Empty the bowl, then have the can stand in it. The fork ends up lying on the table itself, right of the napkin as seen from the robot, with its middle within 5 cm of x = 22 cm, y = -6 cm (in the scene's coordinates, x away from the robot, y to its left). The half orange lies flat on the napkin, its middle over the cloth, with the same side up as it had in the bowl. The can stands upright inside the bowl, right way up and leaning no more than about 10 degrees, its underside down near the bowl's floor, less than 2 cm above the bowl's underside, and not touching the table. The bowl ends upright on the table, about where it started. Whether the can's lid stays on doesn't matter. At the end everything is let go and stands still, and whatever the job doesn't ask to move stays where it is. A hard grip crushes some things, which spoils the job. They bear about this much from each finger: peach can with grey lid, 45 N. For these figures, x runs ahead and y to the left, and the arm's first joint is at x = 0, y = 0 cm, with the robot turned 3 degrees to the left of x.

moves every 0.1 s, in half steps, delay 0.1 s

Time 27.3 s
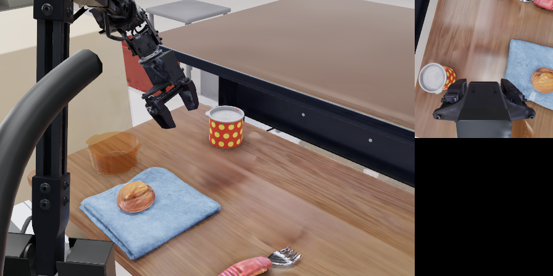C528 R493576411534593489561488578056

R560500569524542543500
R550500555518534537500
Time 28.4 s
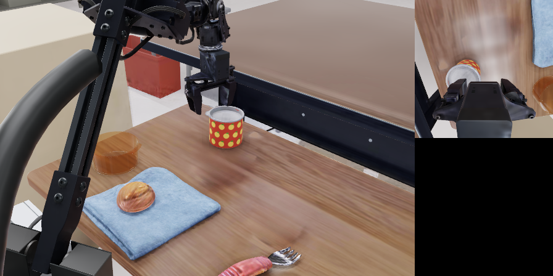C528 R502580423502600497582500558056

R506500500
R504500499
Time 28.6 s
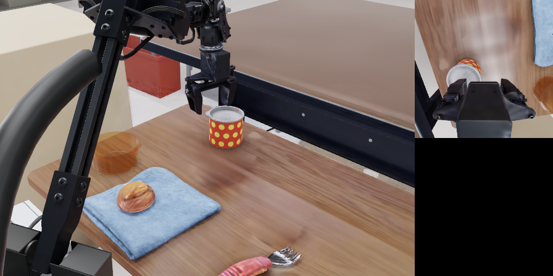C528 R502580424502600498582499557056

hold
hold
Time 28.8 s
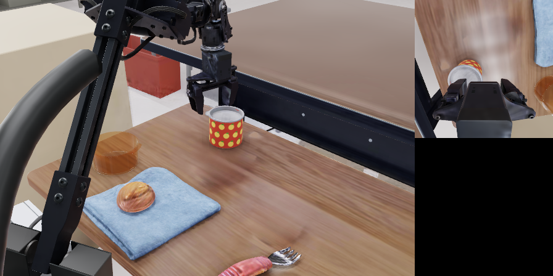C528 R503580424502600498582499557056

hold
R502512499500500500470
R502522501500500500470
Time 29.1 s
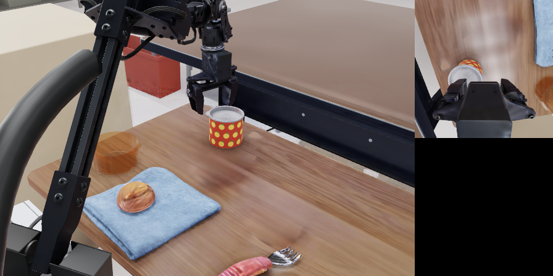C528 R503580424503600499582498557045

R500524500500500500481
R499524498
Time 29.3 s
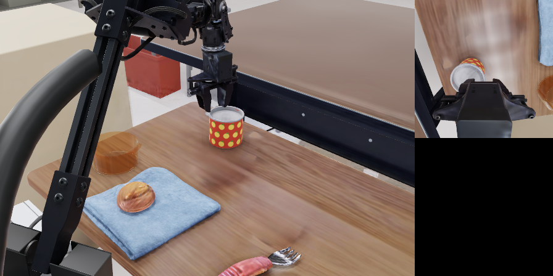C528 R503581425504600501582496557027

R499522496
R499520496
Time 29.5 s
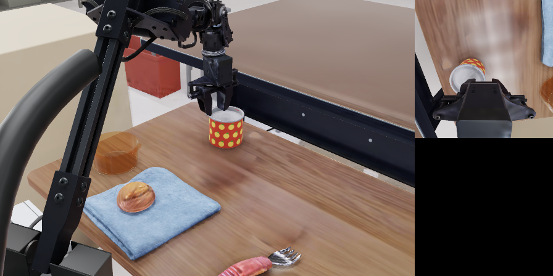C528 R503583425504600501582496557027

R499522496
R500522494
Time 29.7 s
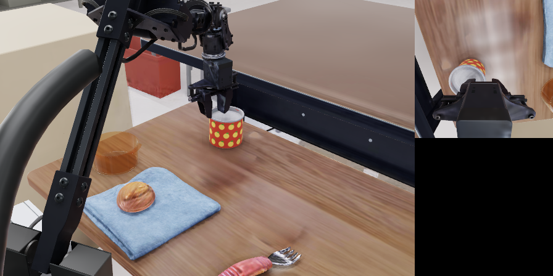C528 R503584425504600501582496557027

R499516496
R499510496
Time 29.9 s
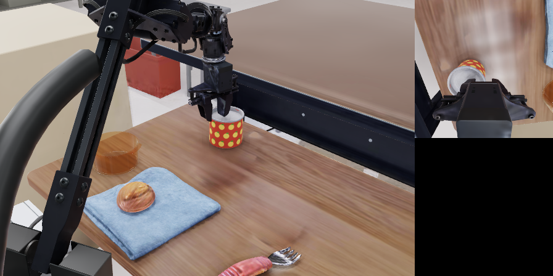C528 R504586425503600501582497557027

R499506496
R499504496
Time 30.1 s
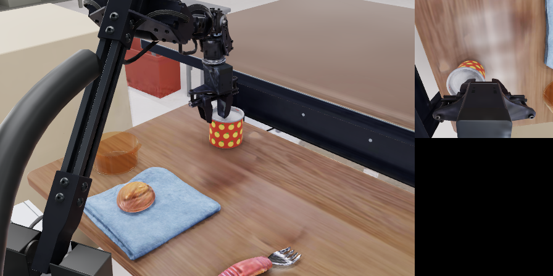C528 R503586425503600500582497557027

R499504496
R499504496
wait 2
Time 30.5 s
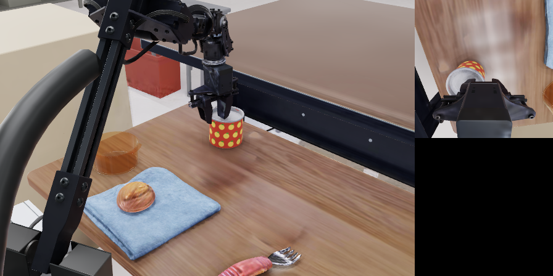C528 R503586425503600500582497557027

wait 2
R500504500500500500474
R500506500500500500474
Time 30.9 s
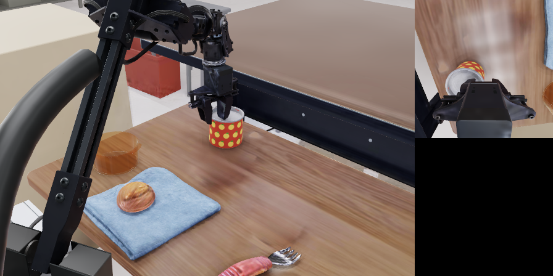C528 R503586425503600500582497557014

R500504500500500500487
R500504500500500500495
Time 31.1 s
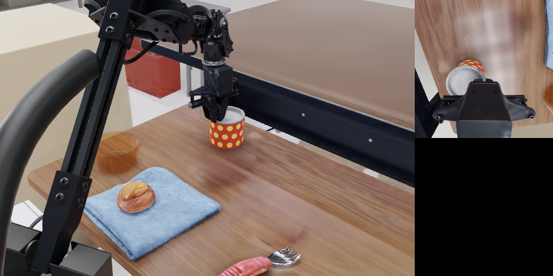C528 R503586425503600500582497557007

R500504500500500500495
R499504498500500500495
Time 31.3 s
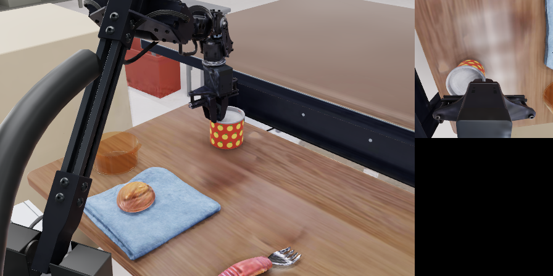C528 R504586425503600501582497557007

R492468502502498499495
R485430504
R455420487501494498495
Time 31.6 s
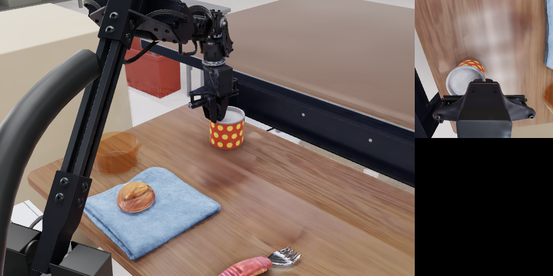C528 R503585423502600498582500557007

R430418469501490496495
R394436460503484497495
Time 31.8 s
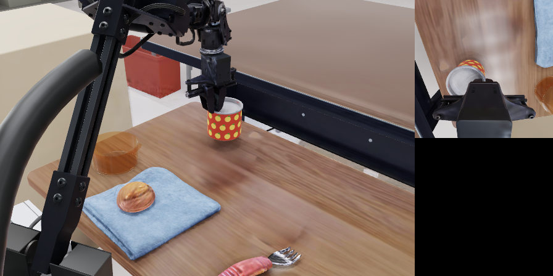C528 R498576422503600502581496558007

R370470454501480498495
R364488447499480498495
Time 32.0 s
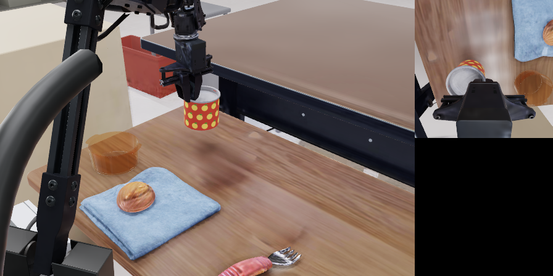C528 R486574417502600499578498562007

R366490446502480499495
R382490453502482499495
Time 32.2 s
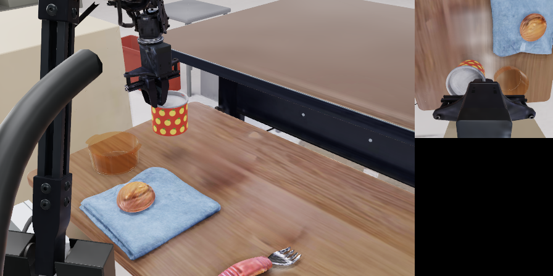C528 R473574412503600500574498567007

R399490461504484499495
R426492472504488499495
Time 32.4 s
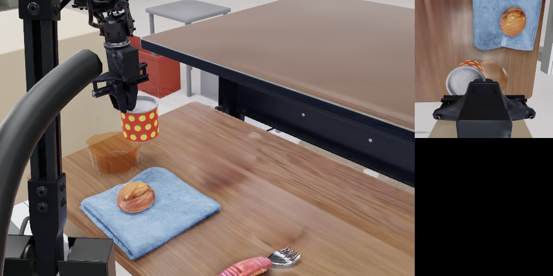C528 R463574408503600500571498570007

R447494479502490499495
R473494491502494499495
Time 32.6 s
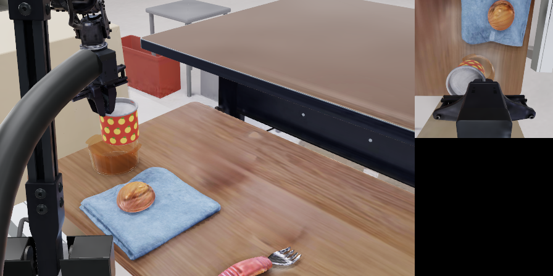C528 R458574405503600500569498573006

R489494499
R496492501
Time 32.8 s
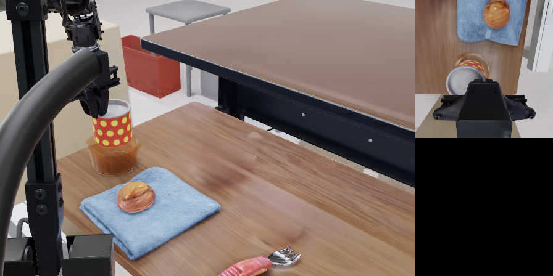C528 R457574405503600500568498573006

R496492501
R496492501
R496492501
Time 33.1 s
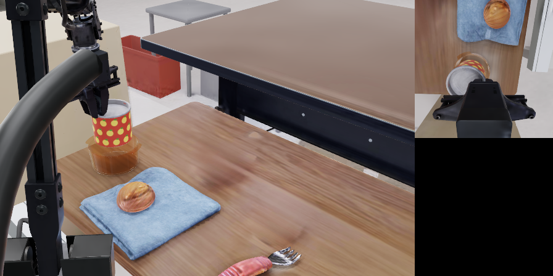C528 R457573405503600500568498573006

R496494501
R496498501
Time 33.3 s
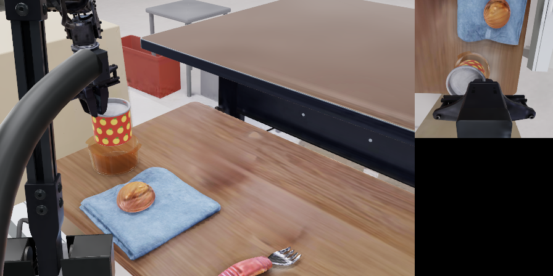C528 R457573405503600500568498573006

hold
hold
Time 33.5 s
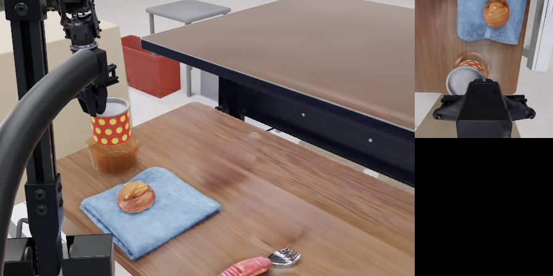C528 R456573405503600501568498573006

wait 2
R504524501
R510550499498502499495
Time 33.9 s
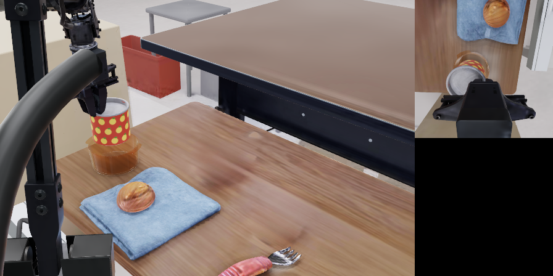C528 R456573406502600503568496574006

R511558495
R509556494
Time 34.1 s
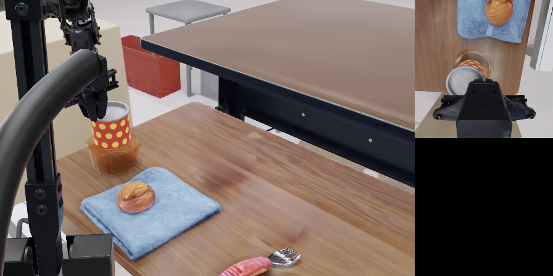C528 R456578405502600503567496574006

R507546496
R507536496
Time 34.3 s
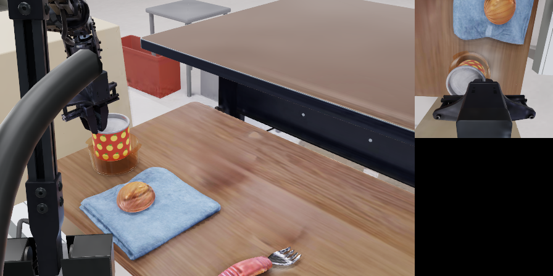C528 R456582405503600502567497574006

R510522497
R510510497
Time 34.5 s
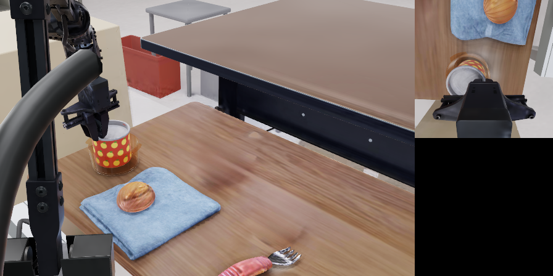C528 R456585405503600502567497574006

R508504500
R508506500
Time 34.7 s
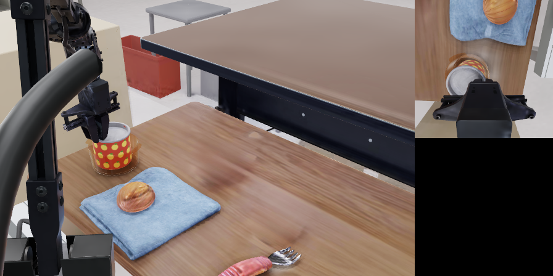C528 R456585405503600502567497574006

R508506500
R508504500
R506504498
R504502499
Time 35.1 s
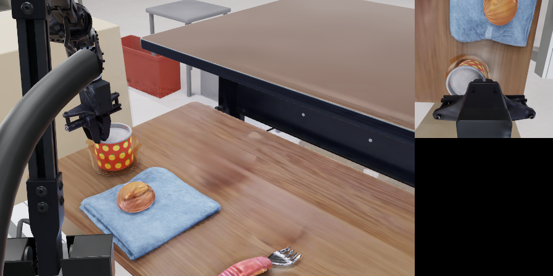C528 R457585405503600501568497574006

hold
hold
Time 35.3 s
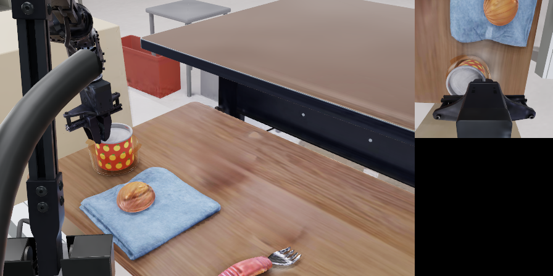C528 R457585405503600501568497573006

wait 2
R500500500500500500520
R500500500500500500520
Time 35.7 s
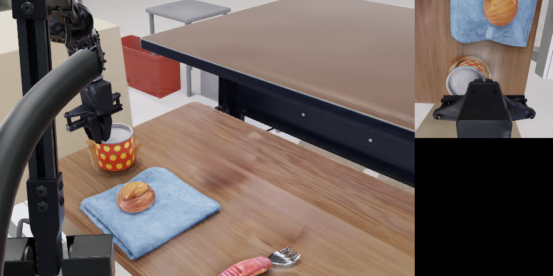C528 R457585405503600501568497573010

R500500500500500500515
hold
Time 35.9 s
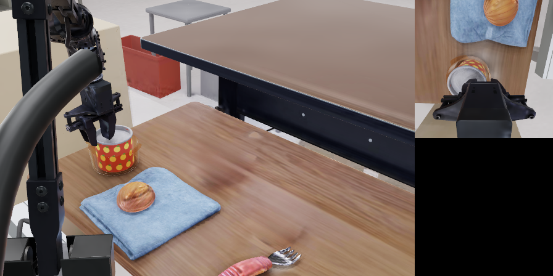C528 R457585405503600501568497573025

hold
hold
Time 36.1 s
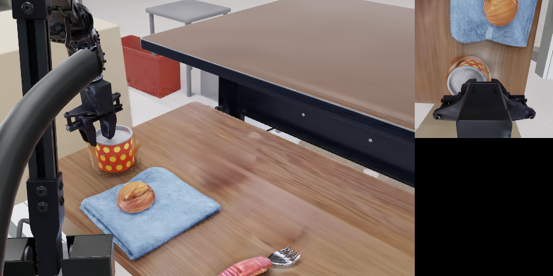C528 R457585405503600501568497573025

hold
R496476501502498499500
R492452502
R496434491
R498420478
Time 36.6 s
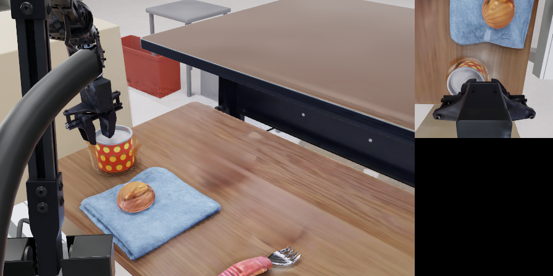C528 R457581403503600499568499573025

R498434476
R498452476
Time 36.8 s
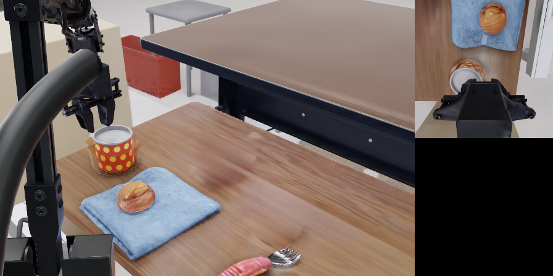C528 R458574401503600501569497573025

R495476483
R494488493
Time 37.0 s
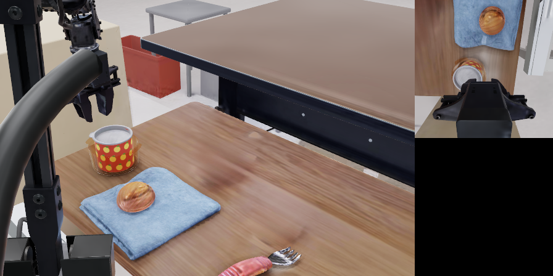C528 R458571400503600503569496572025

R495496497
R495496495
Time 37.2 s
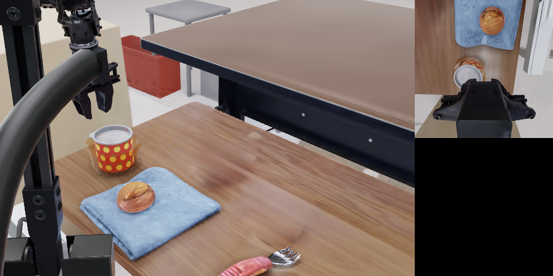C528 R458571400503600503569496573025

R495496495
R495496497
R495498497
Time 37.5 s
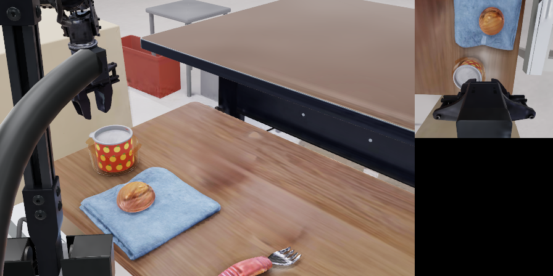C528 R457571400503600502568496573025

R498496499
hold
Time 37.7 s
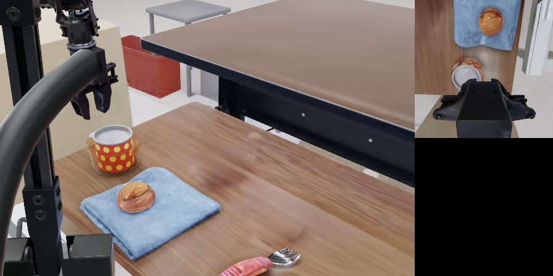C528 R457571400503600502568496573025

hold
hold
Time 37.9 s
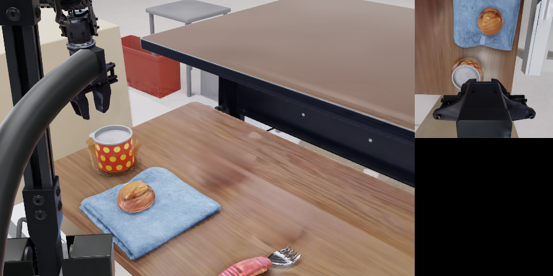C528 R457570400503600502568496573025

hold
hold
